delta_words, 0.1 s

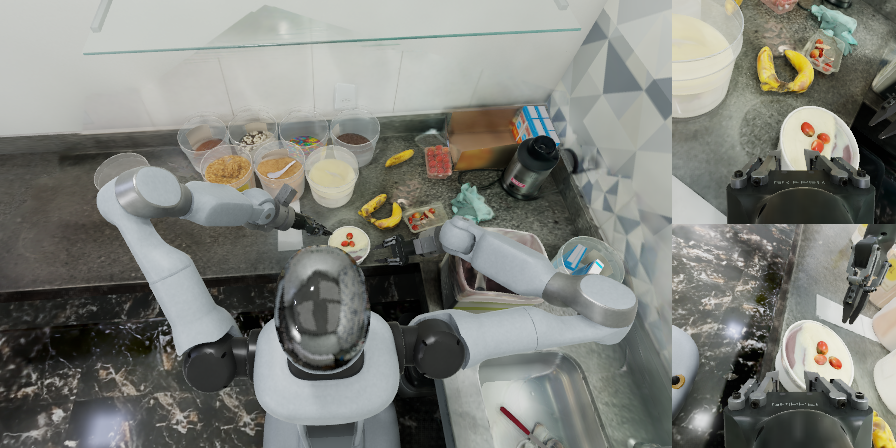R 121 1124 546, -70 70 16, -21 -41 89, 30. L -24 1117 629, 64 75 18, 59 -31 -75, 28. Camera 1390, 0 86 51, 100 0 0

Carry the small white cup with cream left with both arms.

R left 9 down 2 near 1 tipaway 0 open 1 L right 4 down 3 away 6 tipaway 0 close 1
